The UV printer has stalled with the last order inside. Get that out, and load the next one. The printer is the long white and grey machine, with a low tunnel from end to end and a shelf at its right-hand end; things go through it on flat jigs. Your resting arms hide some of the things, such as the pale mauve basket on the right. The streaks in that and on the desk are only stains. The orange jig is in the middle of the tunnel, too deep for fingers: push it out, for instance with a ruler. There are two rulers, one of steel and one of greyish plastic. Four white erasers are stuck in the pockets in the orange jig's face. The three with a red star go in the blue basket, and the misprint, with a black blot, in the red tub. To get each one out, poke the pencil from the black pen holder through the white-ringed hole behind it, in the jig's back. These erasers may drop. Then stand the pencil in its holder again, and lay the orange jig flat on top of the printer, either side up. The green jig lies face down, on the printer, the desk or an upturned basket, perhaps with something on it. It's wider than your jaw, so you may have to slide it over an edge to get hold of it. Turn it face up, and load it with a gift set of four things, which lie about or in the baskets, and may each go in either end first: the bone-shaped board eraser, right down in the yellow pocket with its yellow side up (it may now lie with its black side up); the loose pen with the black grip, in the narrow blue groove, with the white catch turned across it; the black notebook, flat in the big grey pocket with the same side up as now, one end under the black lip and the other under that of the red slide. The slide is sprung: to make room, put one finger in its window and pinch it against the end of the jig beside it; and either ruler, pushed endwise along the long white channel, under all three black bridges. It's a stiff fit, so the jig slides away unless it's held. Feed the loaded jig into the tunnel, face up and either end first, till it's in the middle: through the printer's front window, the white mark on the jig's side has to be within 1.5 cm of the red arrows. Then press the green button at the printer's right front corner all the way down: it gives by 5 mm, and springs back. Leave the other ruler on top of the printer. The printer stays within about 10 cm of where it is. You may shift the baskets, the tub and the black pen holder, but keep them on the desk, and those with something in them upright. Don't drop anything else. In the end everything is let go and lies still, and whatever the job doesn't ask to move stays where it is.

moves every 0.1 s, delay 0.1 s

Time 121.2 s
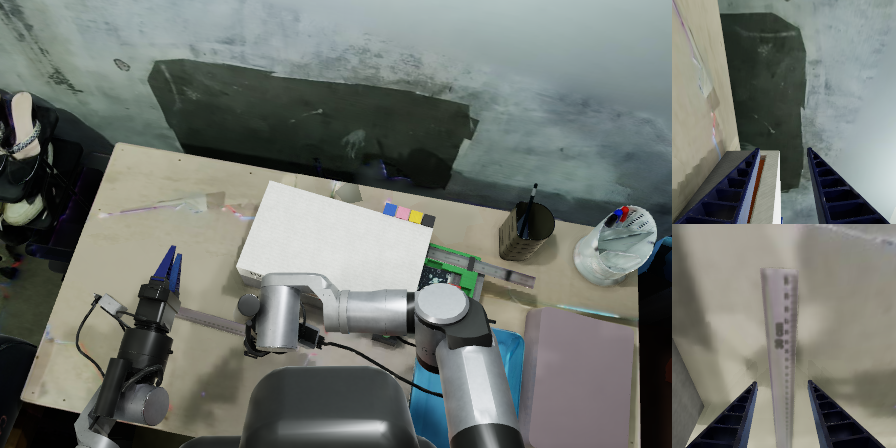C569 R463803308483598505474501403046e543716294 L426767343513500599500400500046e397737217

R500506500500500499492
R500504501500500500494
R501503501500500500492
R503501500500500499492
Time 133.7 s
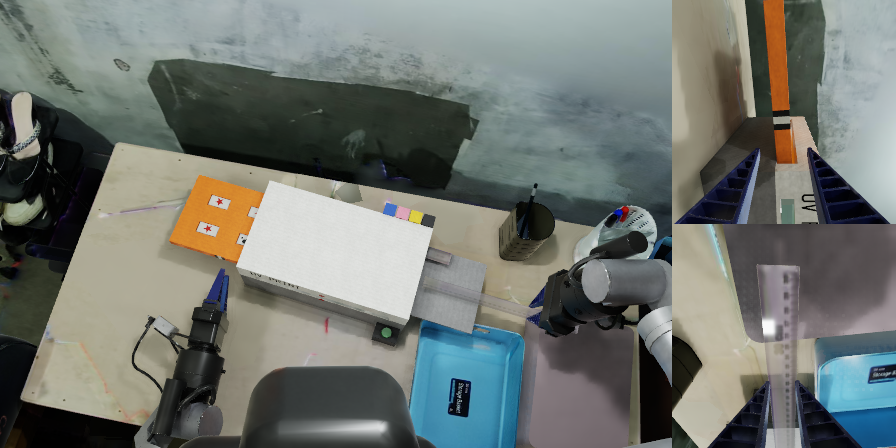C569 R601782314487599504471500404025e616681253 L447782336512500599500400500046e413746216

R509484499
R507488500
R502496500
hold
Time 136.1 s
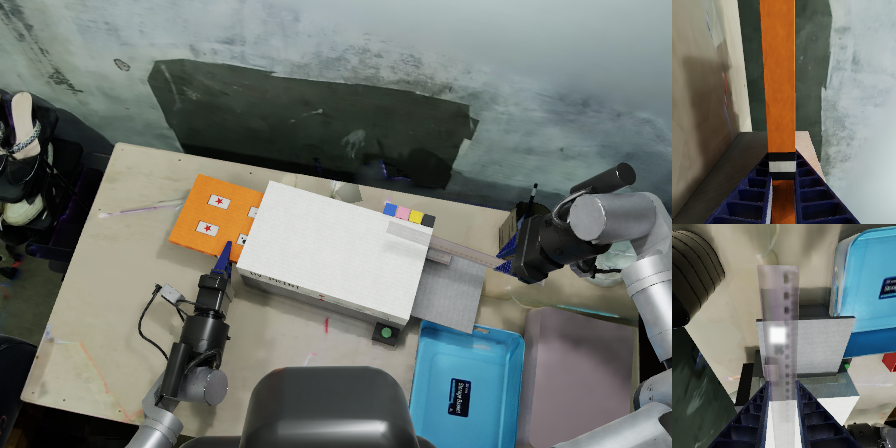C569 R579760333473596504472496404025e611684267 L449782352513500599500400500018e416749229

R474505513499500497500 L500499500500500500484
R464505516499499498500e483517523 L500499500
R480503511e489512514
R478501511501500499500
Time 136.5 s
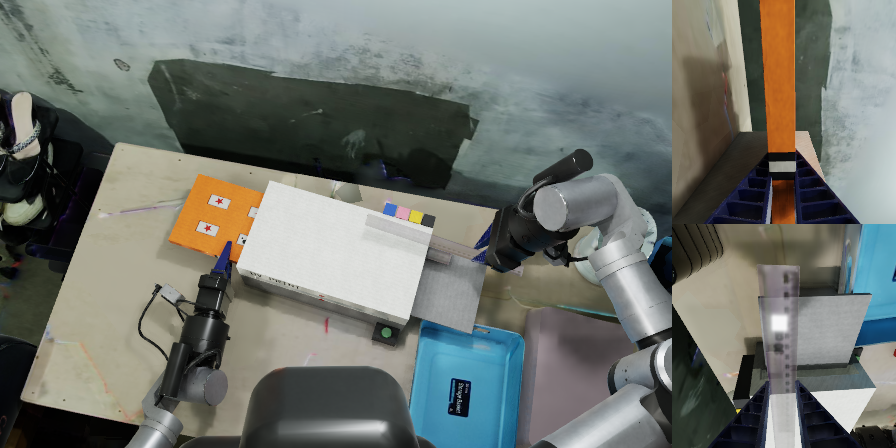C569 R568762339476597502472495404025e605689275 L449782352514500599500400500018e416749229

R473503514500501497500
R464504514
R479502509
R480502509500500498500 L494500502
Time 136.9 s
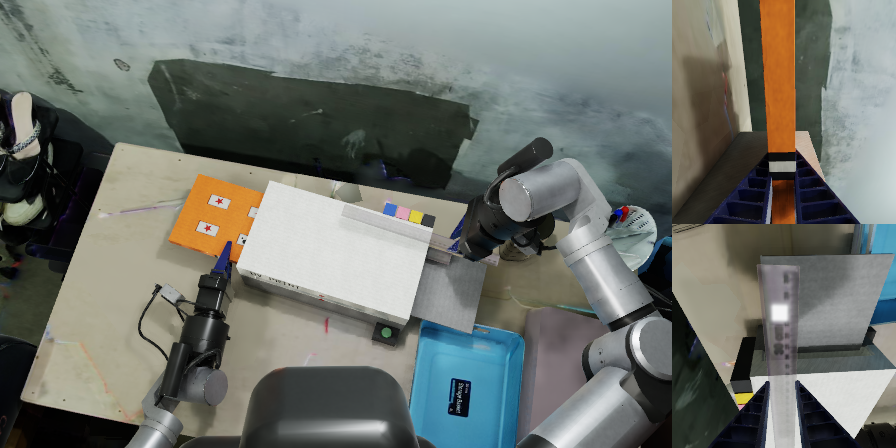C569 R558762343478598502472496404025e600691281 L449782352514500599500400500018e415748229

R473503513500501497500 L489500503
R463502514501499498500 L487500504
R480501509 L492500503
R480501509 L489500504
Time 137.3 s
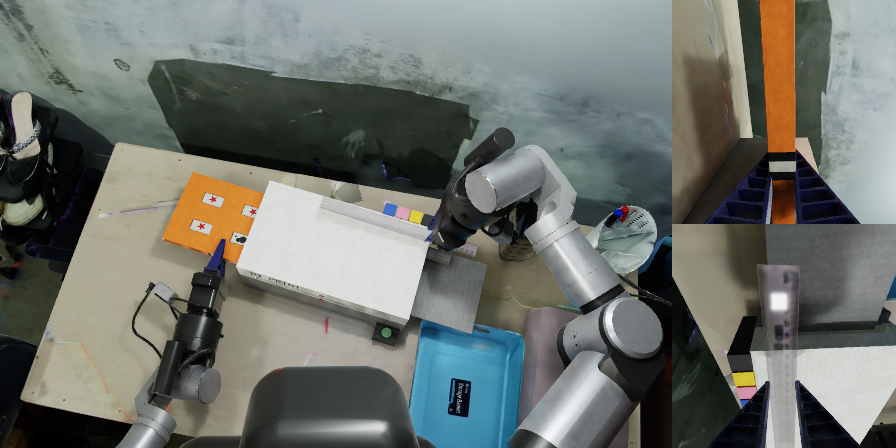C569 R548763348481598503472497404025e592693287 L445782353514500599500400500018e413747230

R474502512500501498500 L484500505
R464502513500500498500 L479500506
R479501509 L488500504
R480504509501500498500 L487499504
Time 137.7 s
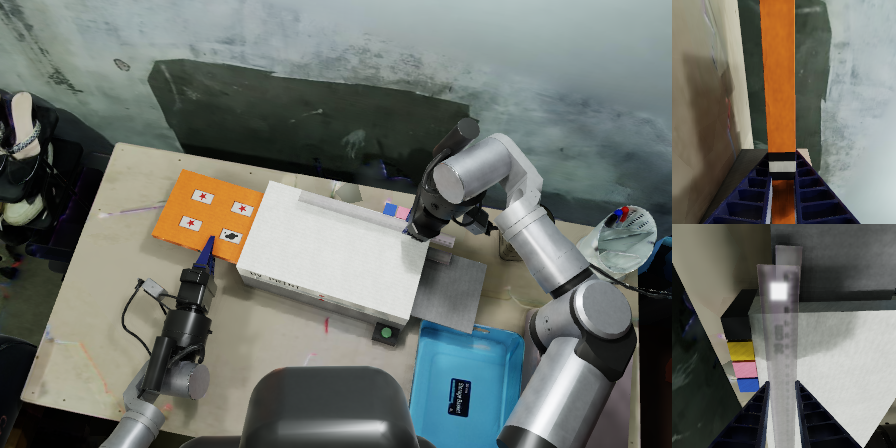C569 R537764353482598503472498404025e584694293 L440782355513500599500400500018e409746233

R475508512501501497500 L482499505
R465509513e464508513 L477498506
R481516509e476511506 L482489498
R493523503 L486480489
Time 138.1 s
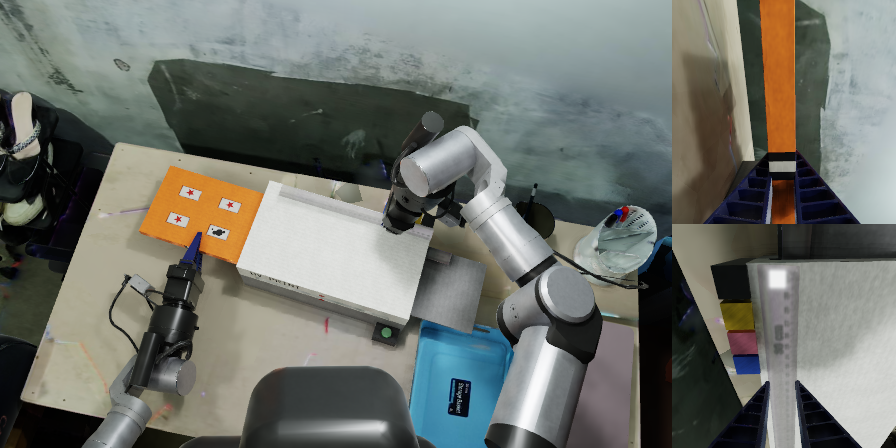C569 R527767357485599504471499404025e574696297 L433782356514500599500400500018e405743234

R502517500500501499516 L487475485
R501506499500500499516 L489476487
R500500501500500499511 L493483492
R500501502 L497492497
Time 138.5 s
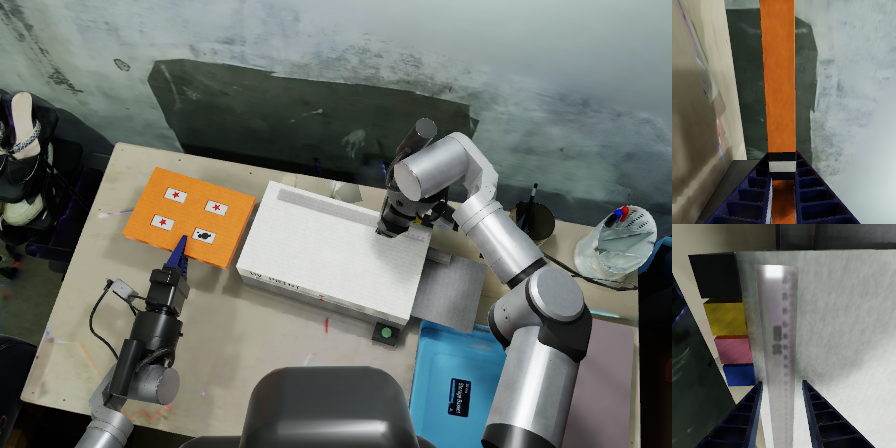C569 R526772357485599503471499404039e572698297 L428773351514500599500400500018e400740227

R501501502 L499498499
R501494502
R501488502 L499498500
R501486502 L499498501
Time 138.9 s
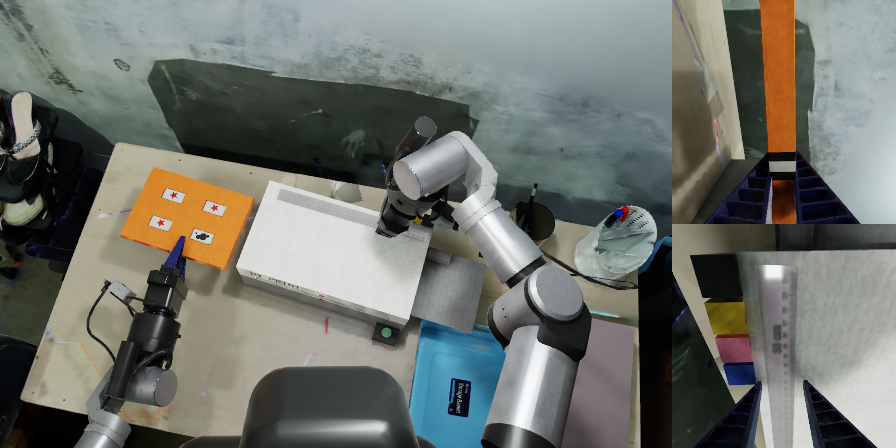C569 R527771357486599503471499404040e572698297 L428773351514500599500400500018e400740226

R499488501 L499498501
R499491501
R499492501
R499492501
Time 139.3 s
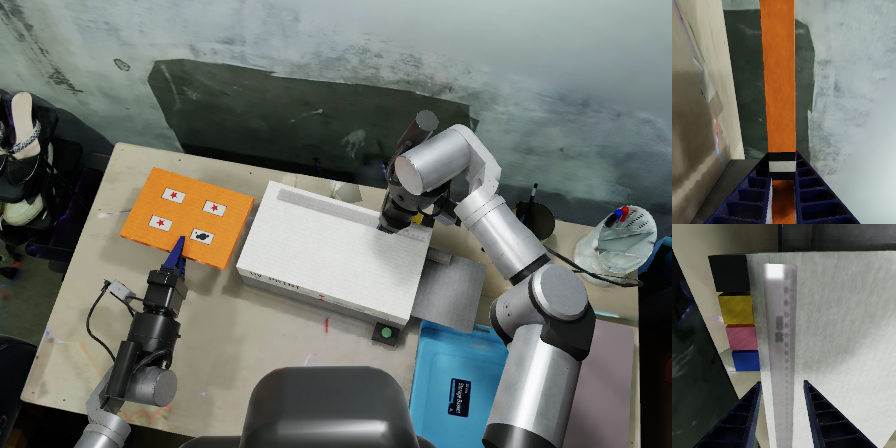C569 R527767357486599503471499404040e572696298 L428773351514500599500400500018e400740225

R499492501
R499492501
R500494501
R500497501
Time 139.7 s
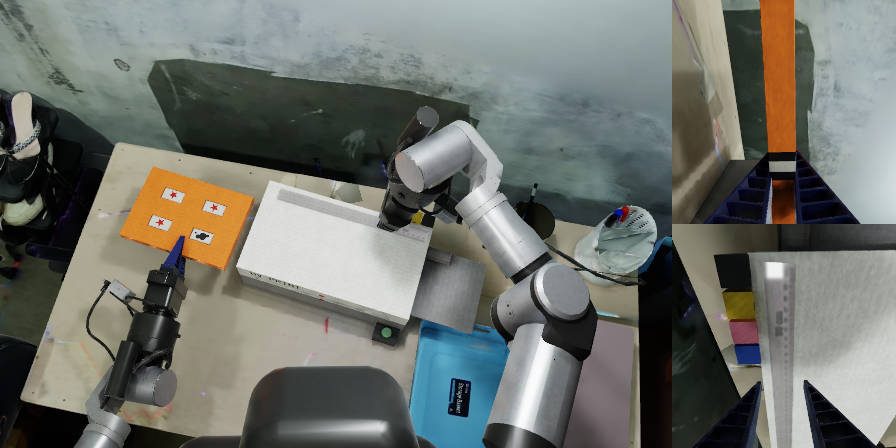C569 R527764358486599503471499404040e573694298 L427772351514500599500400500018e400740225

hold
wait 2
R498497485500495501495 L500486500
R496495470499491501495 L500471500
R495496463498489501495 L500463499
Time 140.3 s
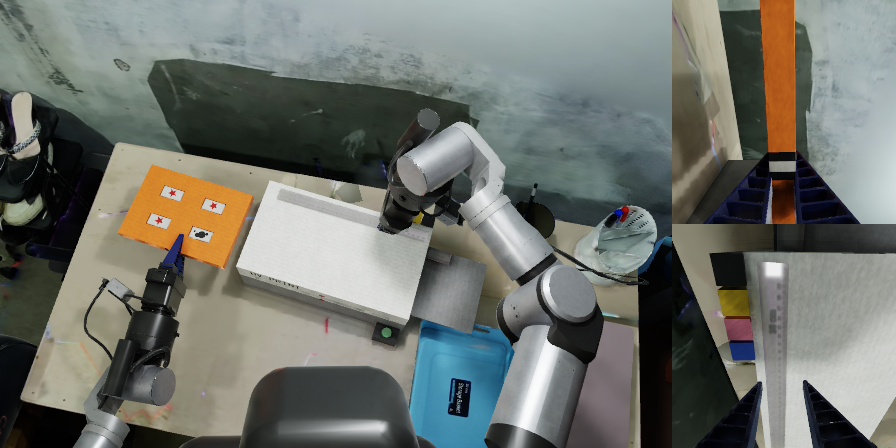C569 R526763354485599503475499403038e575694297 L427769351514501599501400500018e400740224

R496497477498492501500 L500477499
R497498477498493501500 L500478499
R496497470498491501500 L500473499
R496497463498489501500 L500463499
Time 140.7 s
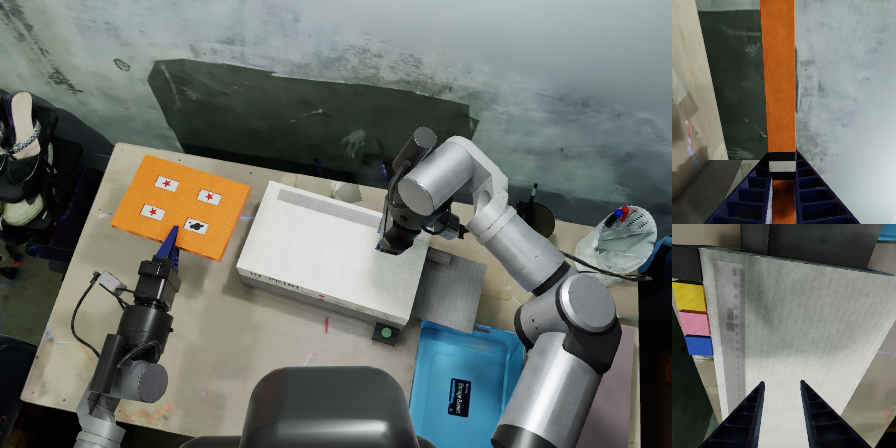C569 R524761342483599498487496401035e581695294 L427758351514501599501400501018e402740219

R497498477499492500500 L499476499
R497500477499492500495 L499491499499499485490
R496501469499490501495 L500502499497500471490
R496501462499489501492 L500503499497500467490e486493502
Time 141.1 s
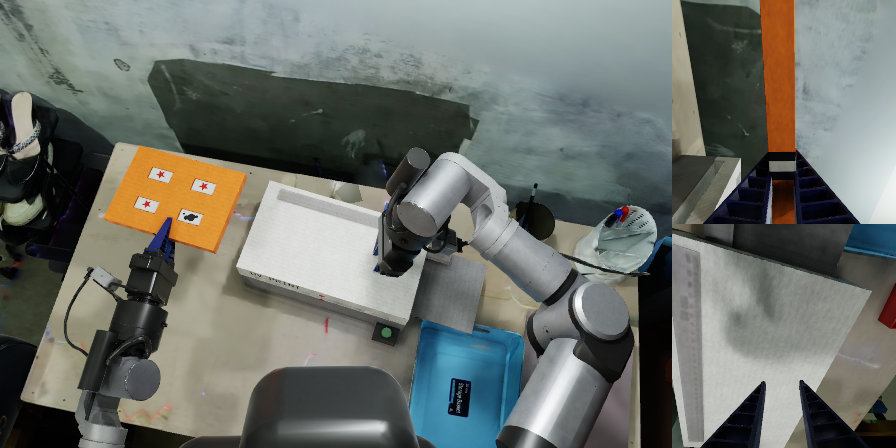C569 R522760331483598494500494400032e585695292 L427749351513499599485401501018e407743216

R498500476499493501494 L501505499497501481490
R497502477499493501500 L502503500497501480490
R497505470500491501500 L501502500496500470490
R495507463499489501500 L501503500496500467490
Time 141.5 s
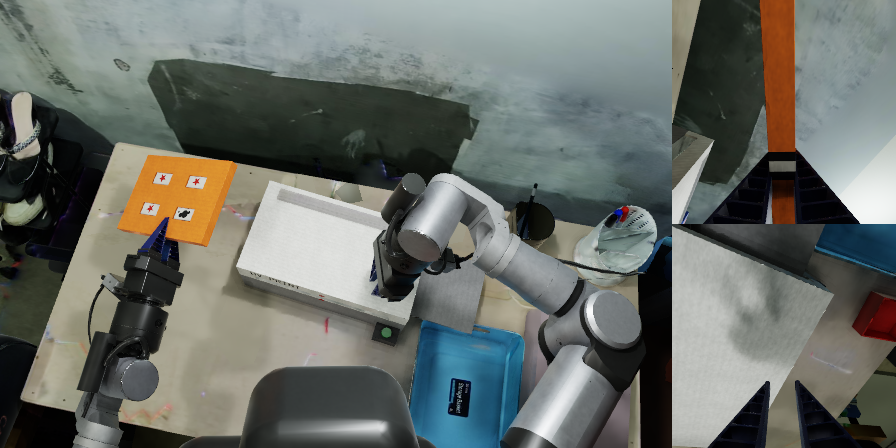C569 R521761319483598491512493401025e589696289 L427749351513499599449414506018e402740217

R498505476499493500500 L501503499498500480490e488493504
R498508477500494500495 L502504500498501480490
R498513472501492501495 L502504500496501470490
R498517465500491500495 L501504500496501468490e497499502
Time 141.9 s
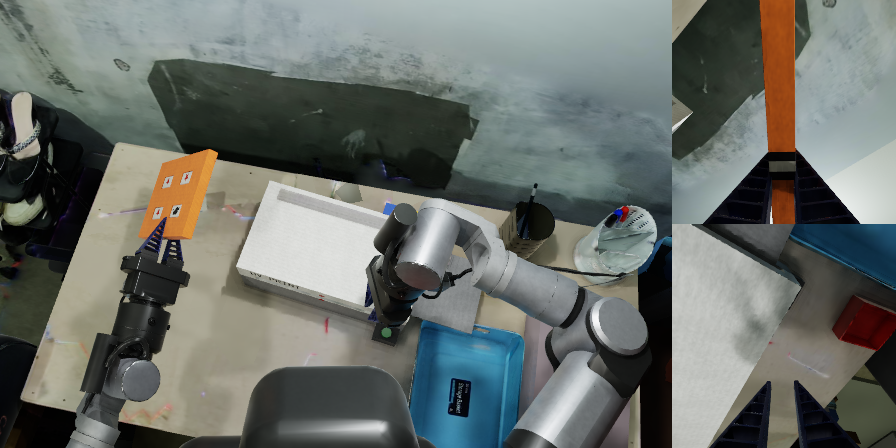C569 R519764308483598489523493403022e592698286 L427749351513499599420441510018e398738219

R499511478500494500500 L501502499498500480490
R500512479500495500492 L501503499497500480490
R501516474502494501492 L501503499496500470490
R500520466501493501493 L501501499497501467490
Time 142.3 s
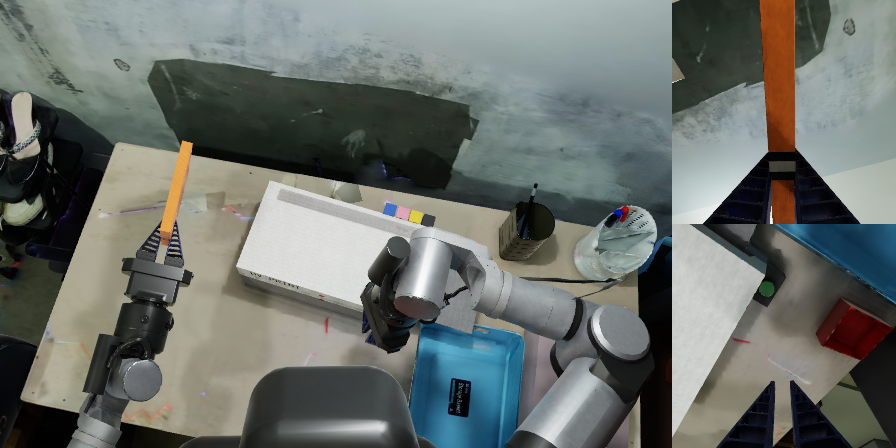C569 R518769298483598488532494406014e594701284 L427749351513499599404476512018e398737220

R500513478500496500500 L502501500498501480490
R501513478500497500500 L501502500498500481490
R502517474501496501500 L501503500496500471490
R504521466501495501500 L502502500496501467490
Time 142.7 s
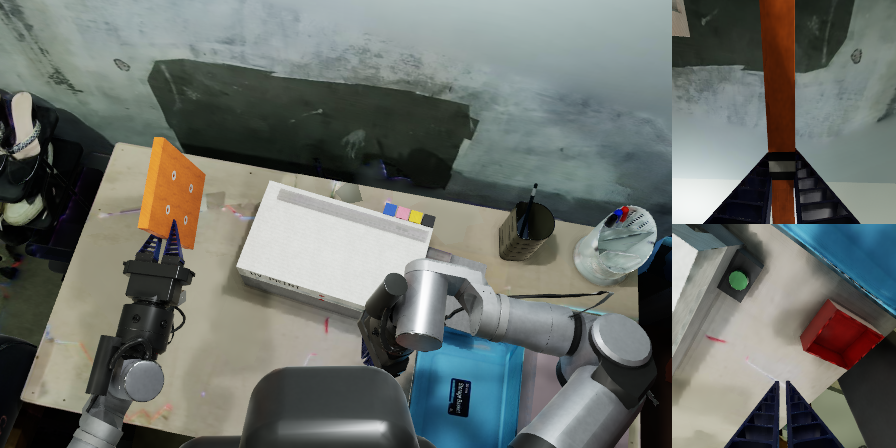C569 R518775288483598489538496408008e596704280 L427749351513499599402514513018e397737220

R503513479 L502500499498501479490
R503513478500498501495 L502501499498500480490
R504518475501498501495 L502502499497500471490
R506522466500498501500 L501502499497500466490
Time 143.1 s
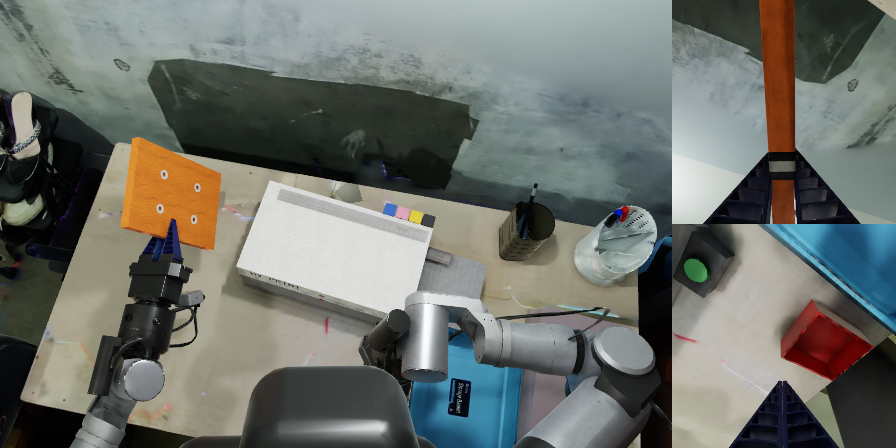C569 R519781279482598490542499409002e599707275 L427749351513499599415551511018e398738220

R504513478e507512484 L501501500498500479490
R504518484500499500500e504515484 L501501500497500474490e512507494
R501528488 L501501499495501458490e517510492
R501523487499499501500 L500501499497500469490
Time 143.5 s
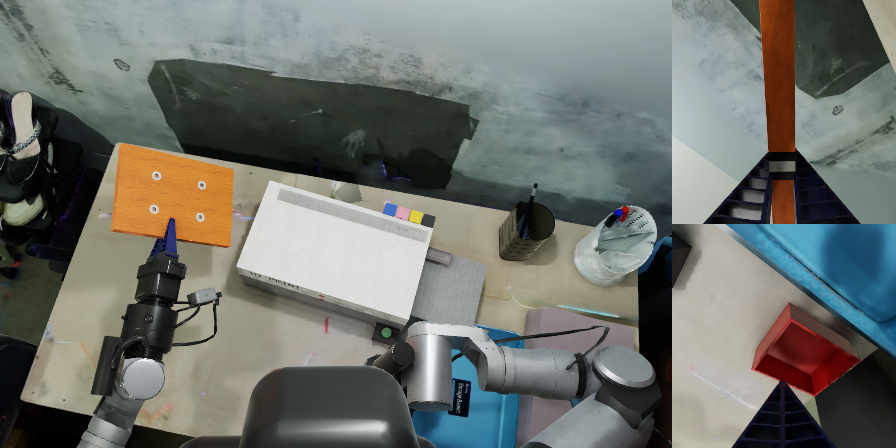C569 R520791270482598492544501410000e601713269 L427750351513500599454589506018e401740218

R501523495 L499500499497500468490
R501530503 L501501499495501454490
R502522510 L501500499497500471490
R503509518 L501500500500500494490e506503498
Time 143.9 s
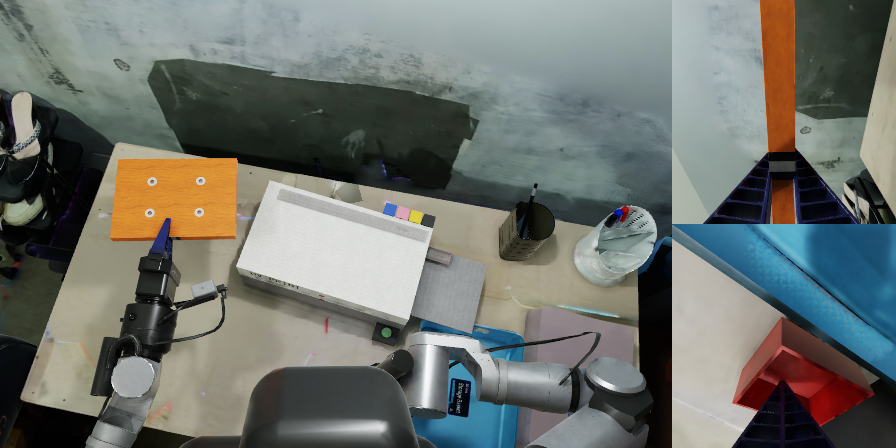C569 R521800270481598490545500410000e601716266 L427749351513500599499600500018e405742217

R502501526
R503500526 L500503499
R503500527 L500503499
R503501527 L501503499
